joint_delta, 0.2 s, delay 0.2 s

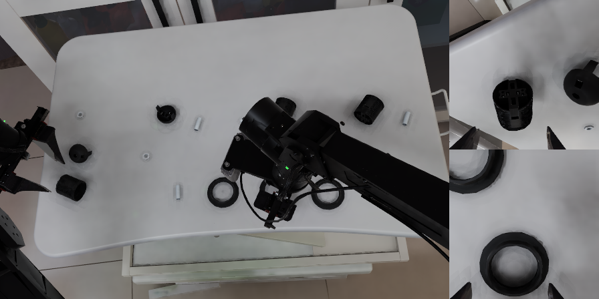R joints 50 118 103 -59 -3 -18, 292 41 28, 8 18 -98, 93 -37 1, 55. L joints 30 113 105 -88 12 -35, 306 434 64, -12 -32 -94, 93 -37 1, 53. Camera 0 11 849, 40 14 -90, 5 -99 -13

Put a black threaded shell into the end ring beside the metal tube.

R450528607384531269501 L500500500500500500499
